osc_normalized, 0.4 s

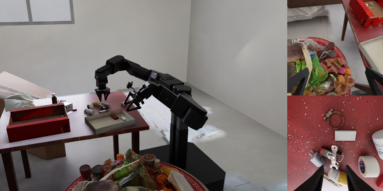R 533 -267 98, 0 0 -100, 97 23 0, 39. L 511 291 256, 78 -14 -61, -17 -98 0, 99. Base. Camera 905 1555 803, -34 -88 -34, -93 36 0

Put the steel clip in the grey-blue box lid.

[0.021, -0.096, -0.027, 0.001, 0.005, -0.004, 0.23, 0.000, 0.000, 0.000, 0.000, 0.000, 0.000, -0.98, 0.000, 0.000, 0.000]
